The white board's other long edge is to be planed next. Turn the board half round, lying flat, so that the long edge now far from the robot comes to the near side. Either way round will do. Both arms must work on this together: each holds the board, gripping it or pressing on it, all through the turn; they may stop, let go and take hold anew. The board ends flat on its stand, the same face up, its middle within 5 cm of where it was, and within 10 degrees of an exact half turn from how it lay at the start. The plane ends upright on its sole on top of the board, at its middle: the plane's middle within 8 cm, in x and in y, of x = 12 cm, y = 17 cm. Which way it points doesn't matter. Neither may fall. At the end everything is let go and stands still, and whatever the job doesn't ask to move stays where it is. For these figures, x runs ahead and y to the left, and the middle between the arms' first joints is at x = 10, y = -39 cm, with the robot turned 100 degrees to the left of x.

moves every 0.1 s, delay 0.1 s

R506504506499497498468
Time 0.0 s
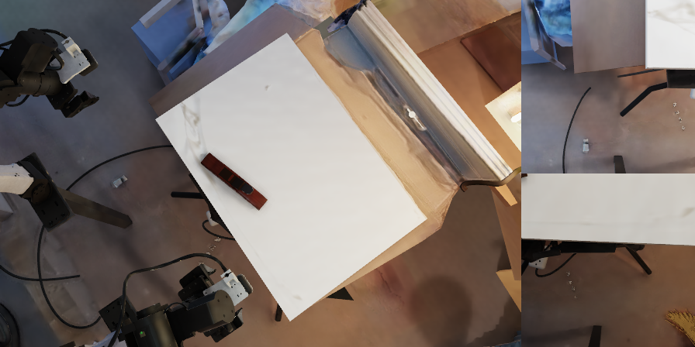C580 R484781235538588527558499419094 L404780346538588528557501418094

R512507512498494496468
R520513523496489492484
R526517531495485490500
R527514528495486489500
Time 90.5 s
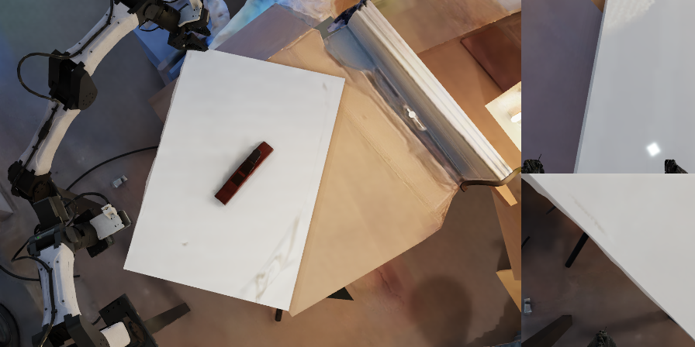C580 R412836272543586527550502413000 L464835396574563477490476403051

R507506497503502493500
R507503498502502493500
R507501500502501494500
R508499502502501494500
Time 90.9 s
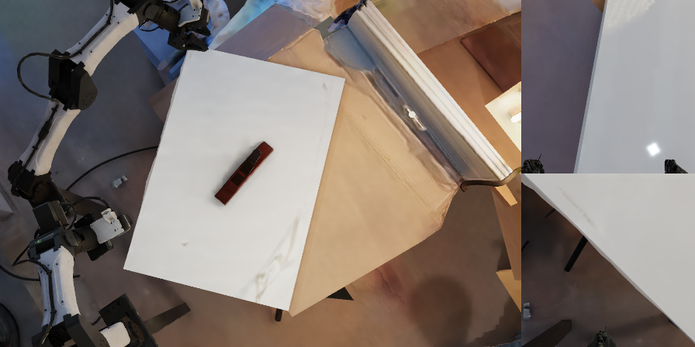C580 R412838271544585528549503413000 L464835396574563477490476403051

R508500501501501494500
R508500501500501494500
R508500501500501494500
R507501500500501495500
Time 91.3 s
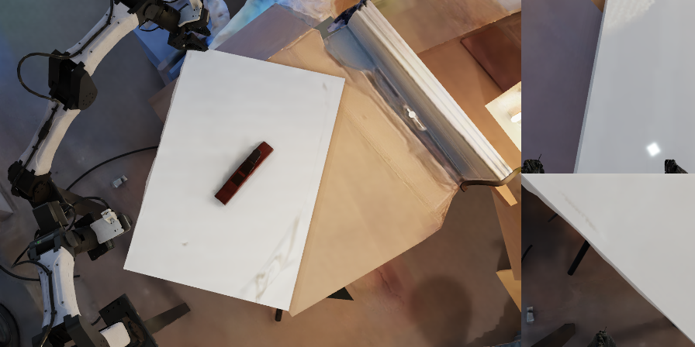C580 R412837271545584529549504413000 L464835396574563477490476403051

R505502500499500496500
R503503499498500497500
R502503499
R501503499
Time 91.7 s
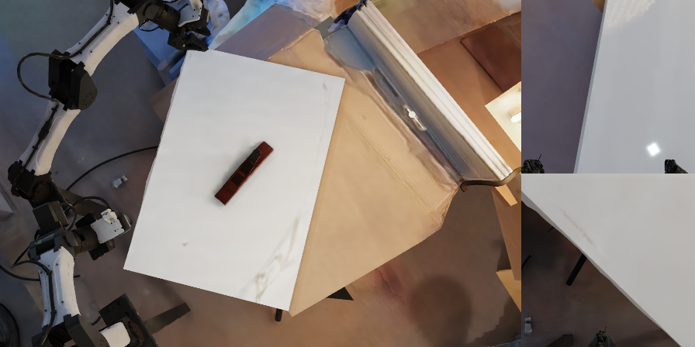C580 R413837271548583530549503413000 L464835396574563477490476403051

R500502499
hold
hold
hold
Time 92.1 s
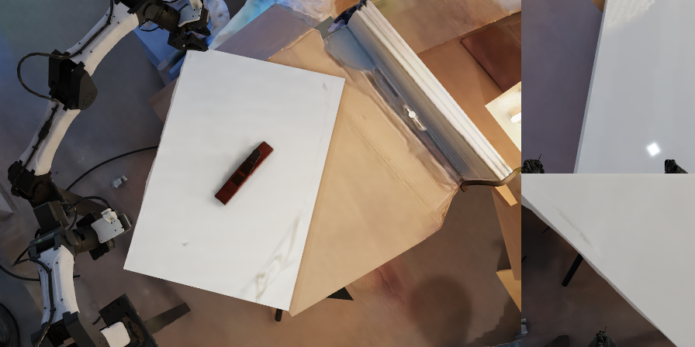C580 R414838271549583529549502413000 L464835396574563477490476403051

hold
R499510499499502501500 L500509500499500501500
R498521499499504502500 L500517499498500502500
R498529499499504502500 L499526499497500503500
R498532500500504503500 L498535498496500504500
R498530502502503504500 L498540497496500505500
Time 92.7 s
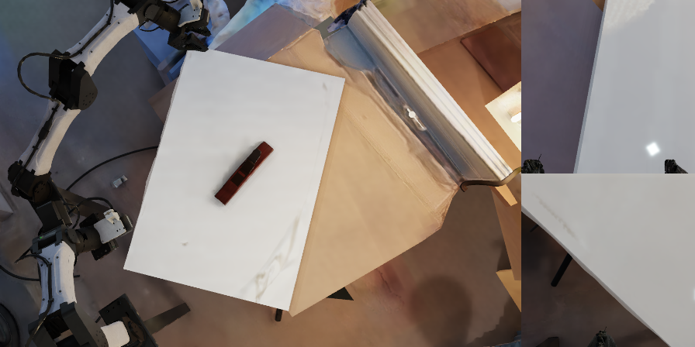C580 R414845270551582524547497412000 L464837395574563476491475404051

R497529504503502504500 L498542497496500505500
R498525504504502505500 L499538499497500504500
R499520504504501505500 L500533500498500504500
R502513503504501505500 L500528500499500503492
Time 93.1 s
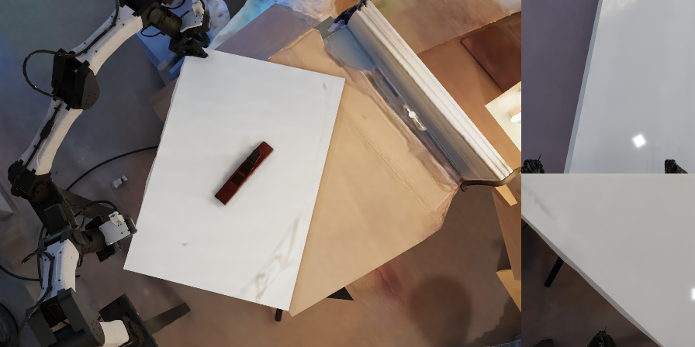C580 R415852269551582525546498411000 L463845394571565472492469405051

R505509503503501504500 L500523499500500503492
R508506501501501503500 L500519498500500503490
R508504500 L500522496500500503494
R510501498500500500500 L499519493499500504500
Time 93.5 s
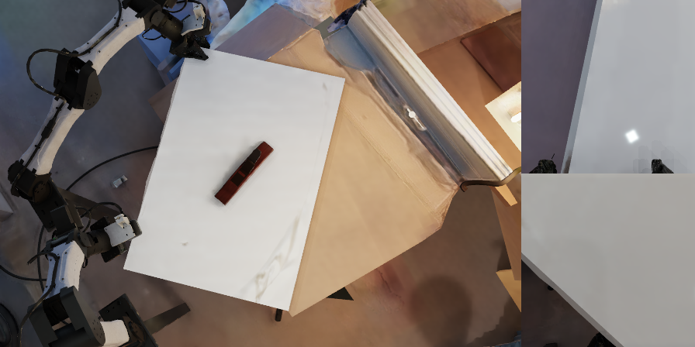C580 R417854270550583525545500411000 L463849393570565471492466406038

R514498493498501497500 L497516490497500506500
R518495490497501495500 L494516486496500509505
R522493487496502493500 L493515481494500510505
R523492486496502492500 L492514479493500511507
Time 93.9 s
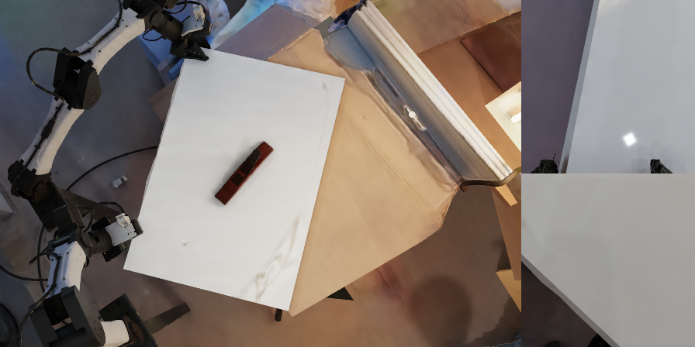C580 R417855270550583525545500411000 L463849393571564470491466406041

R525492485496503491500 L492513477493500511500
R527492481496504491500 L490513476494500513500
R530492478496506491500 L488513475494500514500
R532492475497508492500 L485513473493501516500
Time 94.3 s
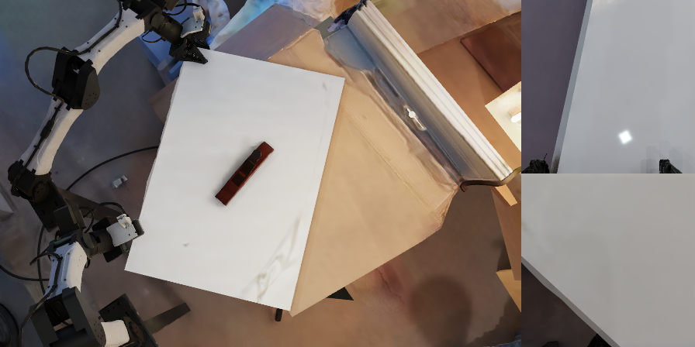C580 R418855269550583525545500411000 L462849391570564469492464407047

R532492473497509493500 L483513472493501517500
R534493469498512494500 L481513470492501518500
R535493467499514494500 L478512468492501519500
R537494465500517494500 L476512466492501520494
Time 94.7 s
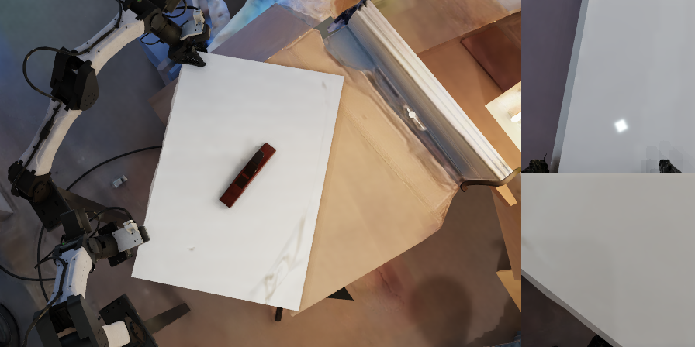C580 R423854265551583523538502408000 L460850388566568468495462408047

R539494463501519495500 L475511465492501521494
R542494463503522494500 L474510463492501522494
R543493464505524494500 L473510460492502523500
R544493466506525494500 L473509459492501523500
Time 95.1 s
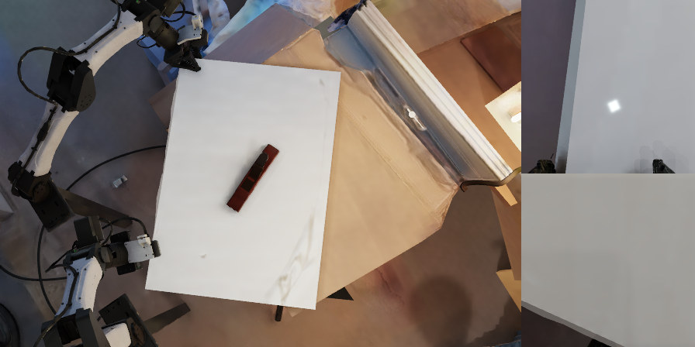C580 R430854259553583518523506403000 L457850384560572466498459409041

R544493469507526493500 L473508459492501522500
R544493472508527493500 L473507460492501522500
R542493475509527493500 L474506461492501521500
R541492480510526493500 L474505462493501520495
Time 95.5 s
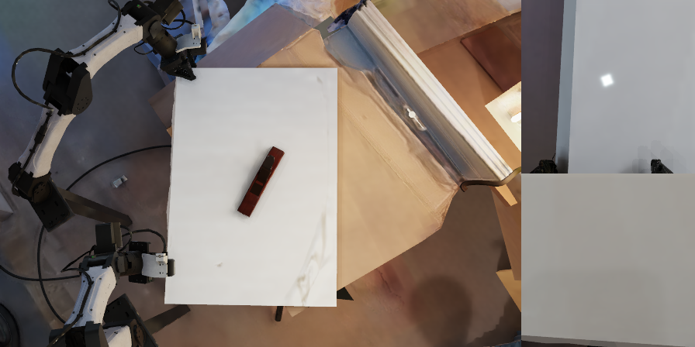C580 R441854251556582509497513401000 L453850378552577464502456410040

R541490485511526492500 L475504463494500520495
R540489491512524491500 L475503465494500519500
R540488495513523490500 L477503467495500519500
R541488498513521490500 L477503468495500518500
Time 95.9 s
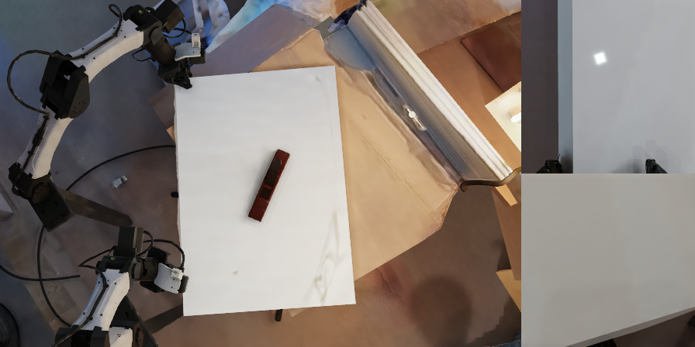C580 R451855244558582497472516405000 L451850371545580461507454412036

R542487499513520489500 L477502468495500517500
R544487501513519488500 L477501469496500517500
R545486503513518487500 L478501470496500517500
R548486505512517486500 L479500471497500516500
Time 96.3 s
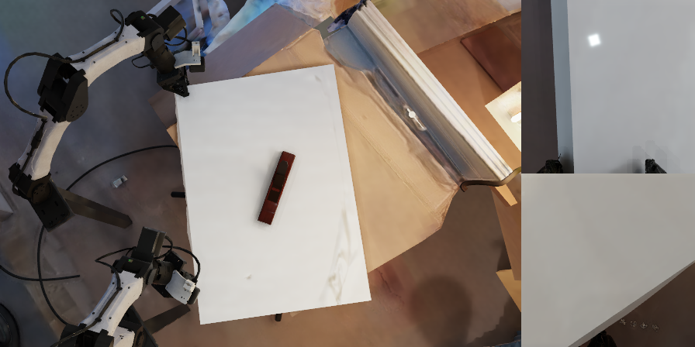C580 R461855239557581487451522416000 L449850365538583458511451413036

R550484507512516485500 L479500471497500516500
R552483508511515485500 L479499472497499516500
R554481510511514484500 L480499472498499515500
R556478512511512484500 L480499473498499515500
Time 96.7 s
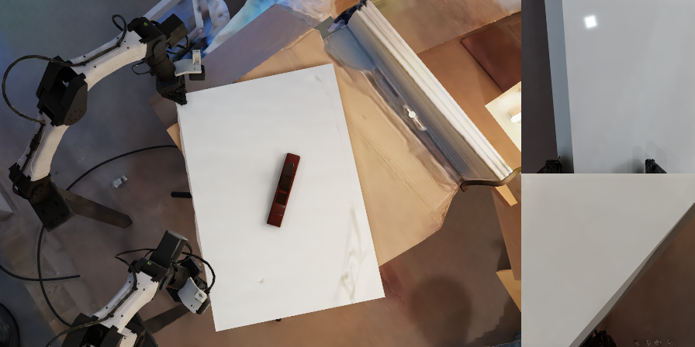C580 R469856234557579478437524426000 L447850359532584457515450415036

R557476514511511483500 L481498473499500515500
R557474516510509483500 L483498475499500513500
R557473518510508483500 L483498476499500513500
R557472520510507482500 L484497478500499512500
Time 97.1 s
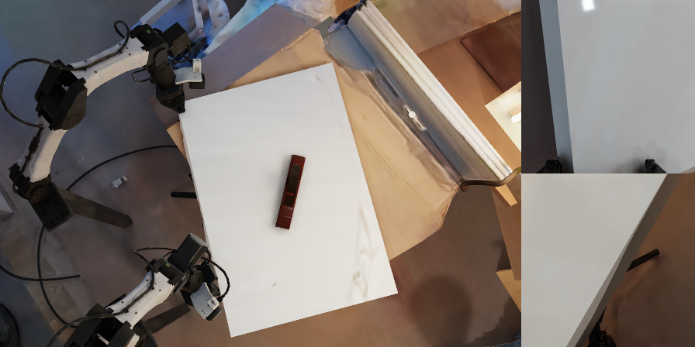C580 R477856230555578471430524433000 L446851354527585455518450415036

R558471520510506481500 L485497478500499512500
R559471521510505480500 L485497479500499511500
R560470522510505480500 L487496480500500511500
R562470523510505479500 L487496480501500510500
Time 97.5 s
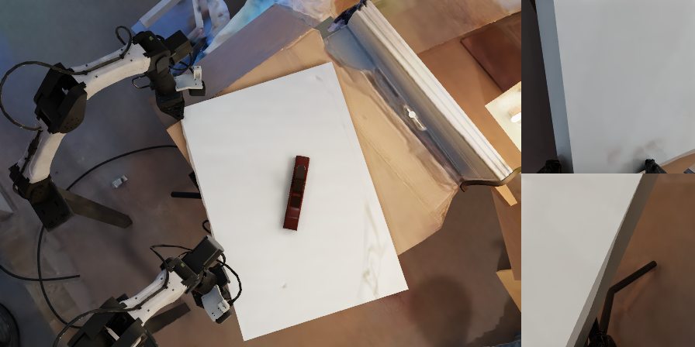C580 R484856228553577465425523438000 L445851348523586454522450416036

R563469524510504478500 L487496480501500510500
R564468524510504478500 L487496479501499510500
R564469523509503478500 L490494481502499509500
R565470523509503479500 L492491481502499508500
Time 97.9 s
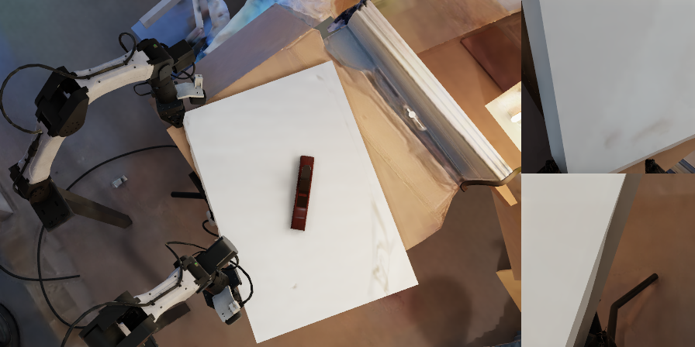C580 R492856226552575460422523442000 L444852343517587453525450417036

R565470522508502480500 L493491479502499507500
R560472524509501481500 L494492480501499506500
R554473526510499482500 L494493481500498505500
R546473527511499482500 L495493481498499504500
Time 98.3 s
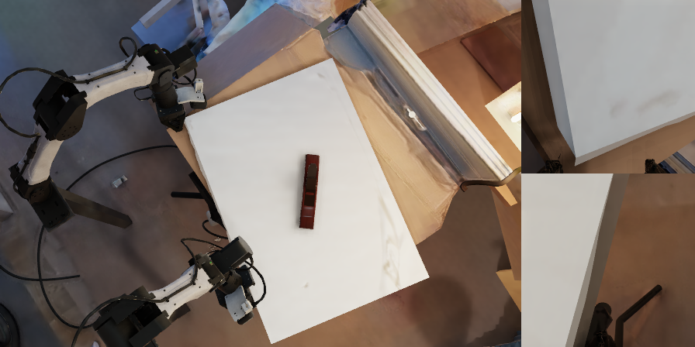C580 R499856226552574457421523443000 L444851341515588456528453416036

R542474526511498483500 L495493482498500504500
R532478516506500486500 L495493490500500503500
R524481505501501490500 L494492497503500503500
R516482496498502493500 L492492507505500503506
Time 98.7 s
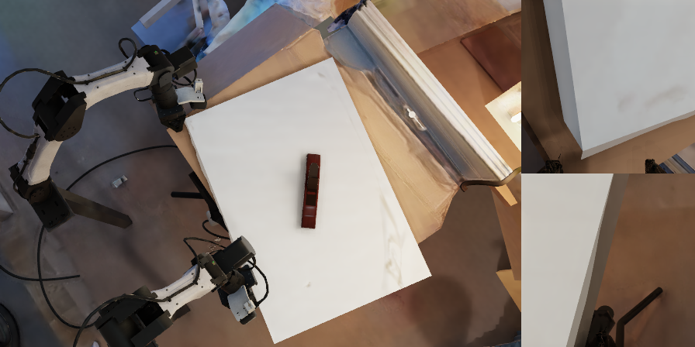C580 R499856226552574457421522443000 L444851341515589456529454416036

R508482487494502495500 L490491516508499503506
R507483489495502495500 L490490515507499503500
R503477491497501496500 L489485517507500502500
R499472492499500496500 L489481518506500501500
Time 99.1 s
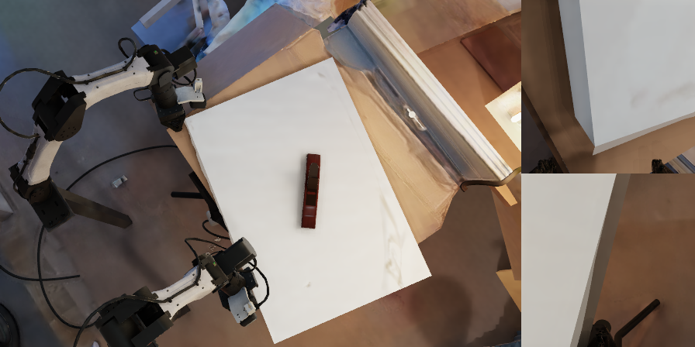C580 R500854224553571453420522443000 L443852342514590458530456415041

R496469492499500497500 L488479517505500501500
R495463491 L487468514504501502500
R493460490 L487458510504501502500
R495468492 L489462507504501502500
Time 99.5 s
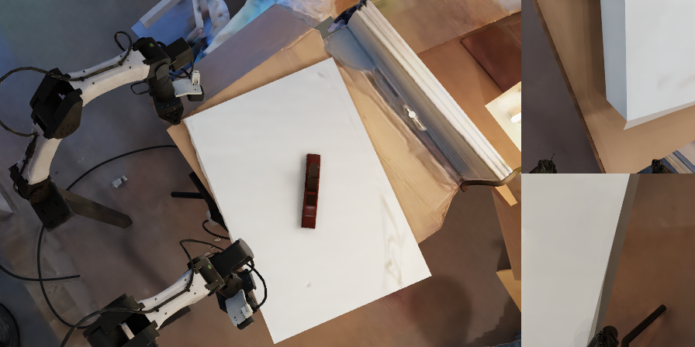C580 R498846222554570453421523444000 L443847347516590460530457415041

R499476496 L487473503503501503500
R502485497 L486483501502501504500
R502489498 L487488502502501504500
R504488499 L489488504503501503500
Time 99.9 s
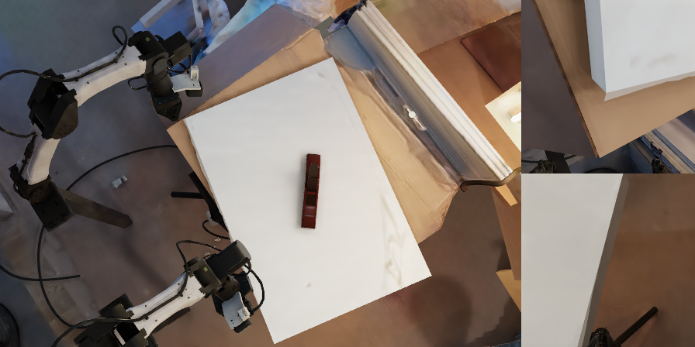C580 R497843221553570452421522443000 L442843347515590460530457415041

R504488500 L491489504503501502500
R505489500 L492490504503500501500
R504491500 L495491503
R502495500 L497494501
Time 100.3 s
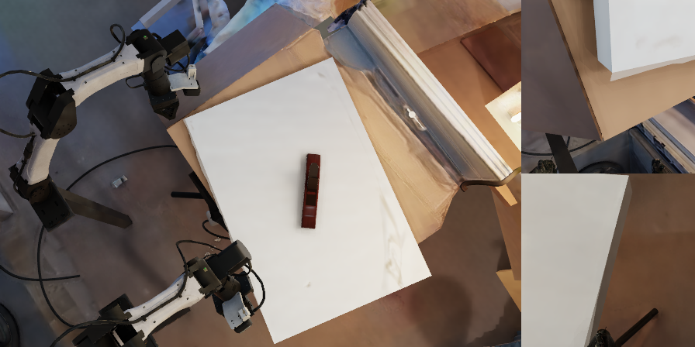C580 R498840221554569452421523443000 L440840348513591462531459414041

L499498500
L500502499
L500503499
L500503499
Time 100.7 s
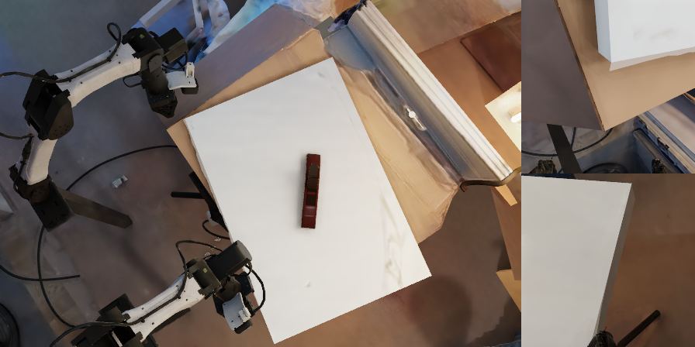C580 R498840221554569452421523443000 L440839348514592463530460413041

L500503499
L500503499
L500503499
L500503499
L500503499
L500503499
R502496500503501501540 L505498499502503500507
R504492499506501502540 L509493498505506499507
R505484498511502504532 L518482497510511496500
R505480498515502507509 L527472495514516494500
R502481499517500509500 L532465491516519493500
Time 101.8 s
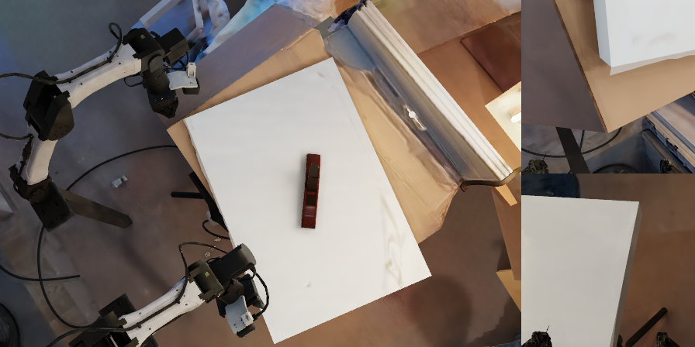C580 R501834219553572455419528448047 L443836348514594468524466409047

R500487500519499511500 L531464488517520493500
R496498501519497511500 L527470488518520494500
R496504503520496511500 L525474488518519494500
R498509506522495509500 L527478488519519493500
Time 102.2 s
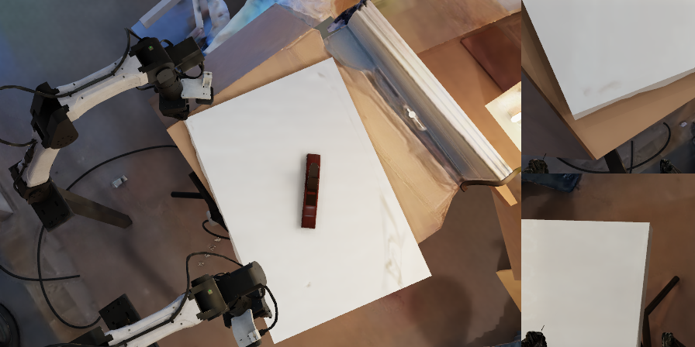C580 R503828217549580464416531455047 L452829345514597478505478403047

R502510508523495507500 L531479488520519491500
R505511510524495504500 L537482489521519489500
R507512513524494501500 L543485490522519486500
R510512513525493499500 L547489489523519484500
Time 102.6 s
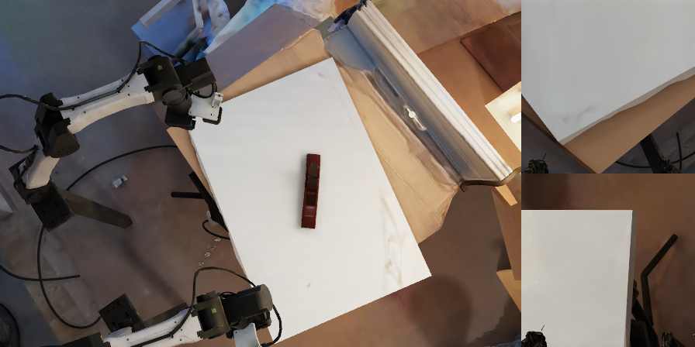C580 R503831214541589480413532462047 L459827337513599491483493402047

R512513514525492496500 L547492488523519484500
R512514513525492495500 L547494485522519484500
R513512513524491493500 L549494483522518483500
R515506513524491490500 L549493481522518482500
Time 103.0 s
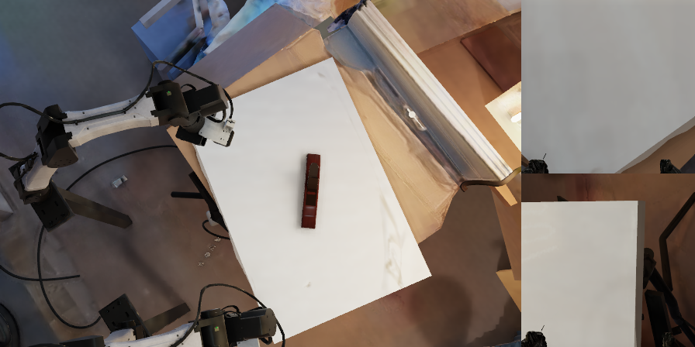C580 R505834212542591495414538467047 L467829331520598502465509407047

R516502512524490488500 L549489478522518481500
R517498512523490486500 L550485475522517480500
R517495511523489485500 L550482473522516478500
R514495513517490487500 L541480483517511481500
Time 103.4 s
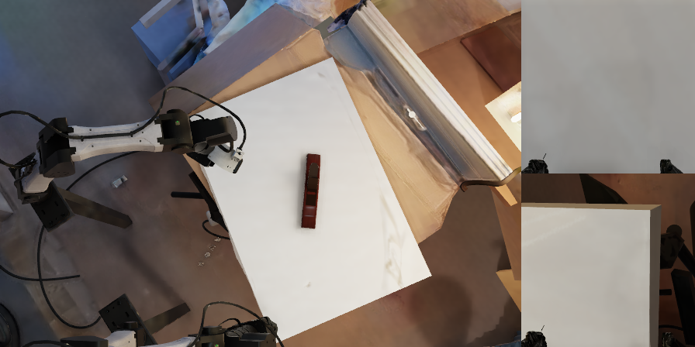C580 R508836210548587514417550474047 L478833320531594515447530421047

R513492513517489486500 L539478481516510481500
R512490511517489485500 L540475478517511479500
R510491510515490486500 L534477482514508481500
R509489507514490485500 L534476472515510481500
